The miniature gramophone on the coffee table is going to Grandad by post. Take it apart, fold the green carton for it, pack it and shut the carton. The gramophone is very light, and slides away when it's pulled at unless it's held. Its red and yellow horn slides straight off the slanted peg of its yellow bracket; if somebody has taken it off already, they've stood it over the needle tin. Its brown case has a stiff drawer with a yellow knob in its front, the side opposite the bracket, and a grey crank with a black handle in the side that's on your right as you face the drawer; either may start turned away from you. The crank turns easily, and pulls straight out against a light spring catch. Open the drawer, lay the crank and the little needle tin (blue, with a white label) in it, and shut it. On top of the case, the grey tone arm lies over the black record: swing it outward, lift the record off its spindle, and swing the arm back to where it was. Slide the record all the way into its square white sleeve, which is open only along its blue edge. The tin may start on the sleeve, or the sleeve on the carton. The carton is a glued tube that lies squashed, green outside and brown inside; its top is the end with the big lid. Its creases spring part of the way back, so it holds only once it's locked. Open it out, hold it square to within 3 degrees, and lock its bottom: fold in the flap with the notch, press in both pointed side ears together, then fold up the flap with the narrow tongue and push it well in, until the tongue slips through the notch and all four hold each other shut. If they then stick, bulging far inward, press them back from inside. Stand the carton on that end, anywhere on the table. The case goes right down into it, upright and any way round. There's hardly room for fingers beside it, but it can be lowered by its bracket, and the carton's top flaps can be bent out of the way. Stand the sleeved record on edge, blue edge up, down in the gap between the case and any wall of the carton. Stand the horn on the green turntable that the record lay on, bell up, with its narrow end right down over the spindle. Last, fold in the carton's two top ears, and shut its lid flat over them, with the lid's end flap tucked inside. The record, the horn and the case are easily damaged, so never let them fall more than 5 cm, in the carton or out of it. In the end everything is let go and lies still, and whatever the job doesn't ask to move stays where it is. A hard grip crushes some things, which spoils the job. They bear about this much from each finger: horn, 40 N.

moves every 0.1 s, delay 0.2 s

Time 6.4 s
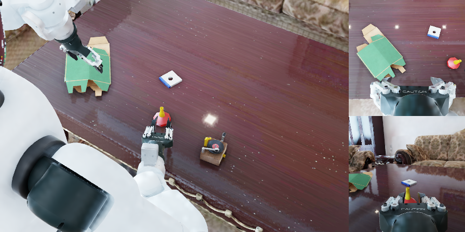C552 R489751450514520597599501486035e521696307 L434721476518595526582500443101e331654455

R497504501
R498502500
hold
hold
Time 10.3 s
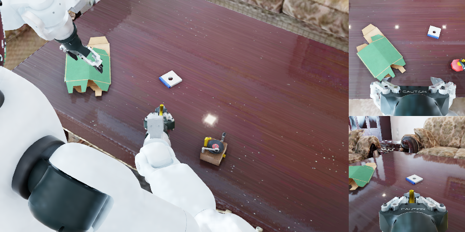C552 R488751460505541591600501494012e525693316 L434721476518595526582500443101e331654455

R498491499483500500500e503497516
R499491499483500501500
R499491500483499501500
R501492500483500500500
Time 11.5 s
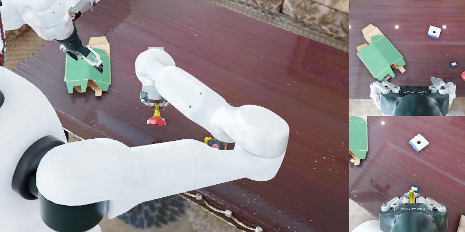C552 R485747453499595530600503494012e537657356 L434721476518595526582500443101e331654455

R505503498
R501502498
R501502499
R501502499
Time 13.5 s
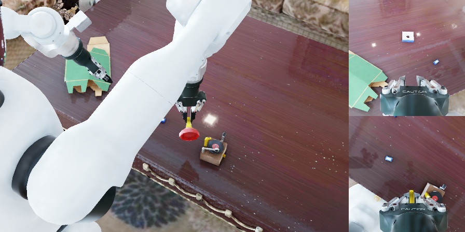C552 R510740433500600495600500501012e512595380 L448732471542588521557492418030e327652453

R531504479494499499500 L511513495501510496500e502493503
R521502487496500499500 L506509498500506498500e504488505
R520504487495499499500 L506509499501506498500
R524506481494498499500 L511511496502509496500
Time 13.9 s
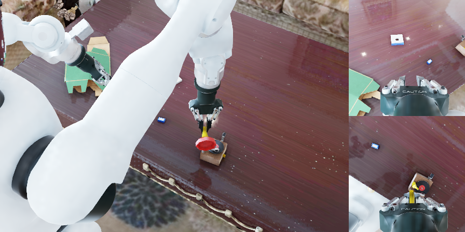C552 R521741425501599487600499502012e507594383 L453736470550585516545490411030e328652453

R531508477494499499500 L512513495501510496500
R520506484496500500500 L508510497500506497500
R522507484496500499500 L509510498501506497500e507493506
R525508481495499500500 L512512495502510496500e510493507
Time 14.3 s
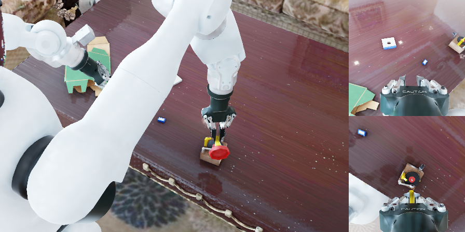C552 R530744417502598480600499504012e507597385 L457740468557582511533490406030e329651454

R529509478494500500500 L512514496502511496500
R519506487497500499500 L506510499501506497500
R519507487497499499500 L507509498501506497500
R523509482496499500500 L511511496501509496500
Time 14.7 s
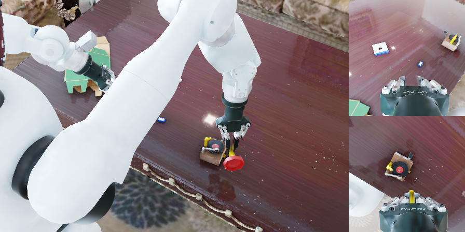C552 R539747410502596473600499505012e509601386 L462744467563578506520491403030e332650456

R529512477496500500500 L513514496501510496500
R517507488 L507509499501506498500
R517507488498500500500 L507510498501506497500
R522510484496499500500e516516493 L513512496502509495500
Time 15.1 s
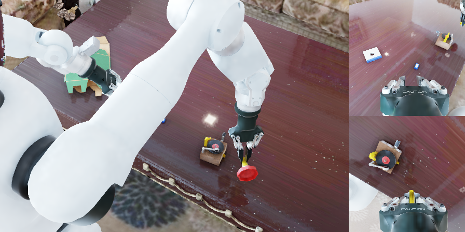C552 R548750403503595469600499507012e513606385 L467747465567574499508492401030e335652458

R529513478495500499500e519520491 L514517495502510496500e518506507
R516509489 L509511498501506498500
R516508489498500500500 L508510499501506498500
R523510483497499500500 L512511497502509496500
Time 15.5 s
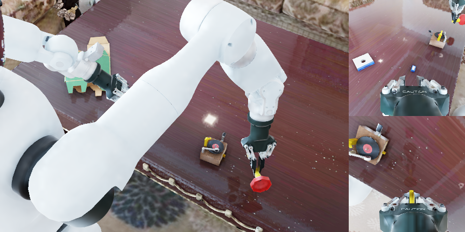C552 R557754396504593464600499508012e518612383 L471752463571570492495494400030e340655459

R529513477496500500500 L514515496502510495500
R519509486e511516493 L508511499501506497500
R517508489497500499500e510515493 L507510500501505498500
R515509491 L509509498501507497500
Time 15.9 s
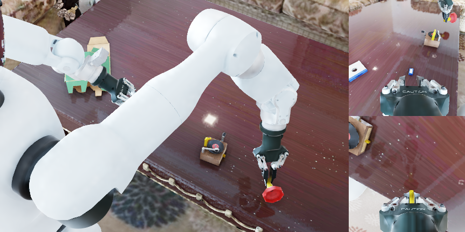C552 R565758389503591460600500508012e521618382 L476756461574565485483497402030e346657461

R515510490498500500500 L509510497501507497500
R514507490498499500500 L506509500501505498500
R512505492498499500500 L505507499501504499500
R509504494 L504506499500503499500
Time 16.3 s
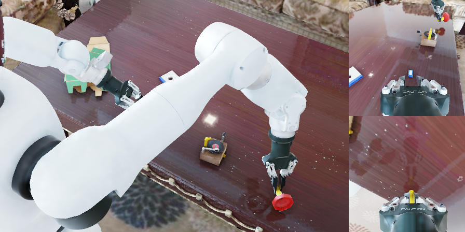C552 R571761385504590457600500509012e524624381 L480758461575562479474499404030e350660462

R505505497 L502503499
R503506498 L500502500
R502508498e505508495
R502508498e505508495
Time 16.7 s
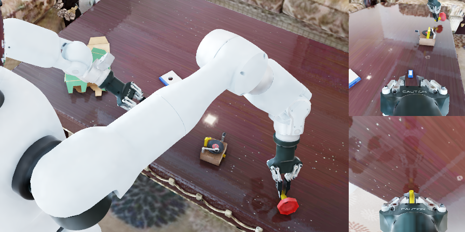C552 R574763383504590456600500510012e525627380 L481760460575561476470500405030e353661462

R500508499
R501505500
R500503500500500500522
R500501501500500500522
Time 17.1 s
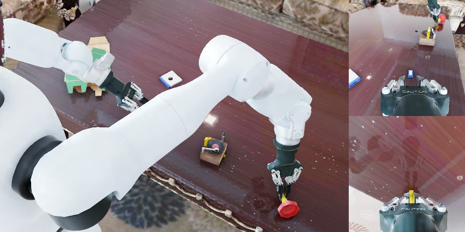C552 R575766382504589455600500510012e526630379 L481760460575561476470500405030e353661462

R499501501500500500516
R499500501500500500505
hold
hold
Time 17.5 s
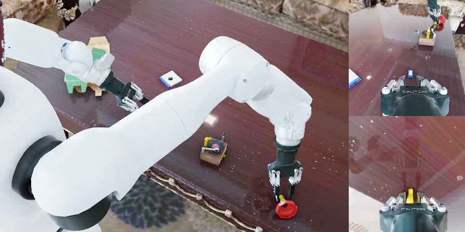C552 R575766382504589455600500510032e526631379 L481760460575561476470500405030e353661462

hold
hold
hold
hold
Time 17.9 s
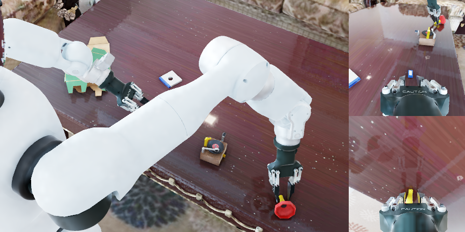C552 R575766382504589455600500510033e526631379 L481760460575561476470499405030e353661462

hold
L506505498
L511509497
L512509497
L509507500
L507505500501500500500
L507503500
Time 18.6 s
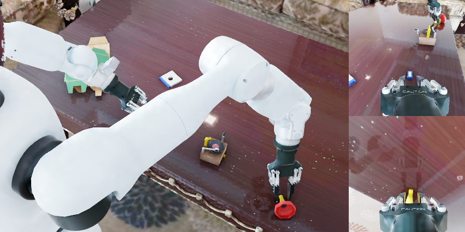C552 R575766382504589455600500510033e526631379 L485764459575562476470499405030e357663462

L506503500
L505505500
L506504500
L506503500
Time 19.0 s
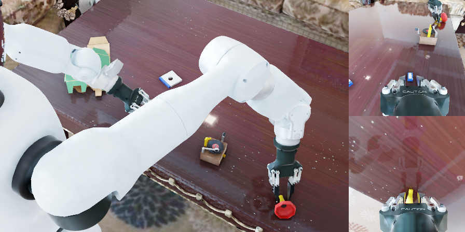C552 R575766382504589455600500510033e526631379 L487765458575562476470499405030e360665462

L503501501500500499494
L501500502500500499494
L500500502500500500488
L500500501500500500488
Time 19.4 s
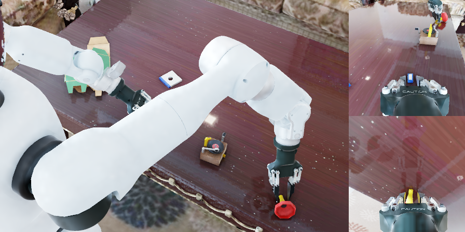C552 R575766382504589455600500510033e526631379 L489766457575561476469500405027e361666462

L500500501500500500488
L500500501500500500490
L500500500500500500492
L500500500500500500495
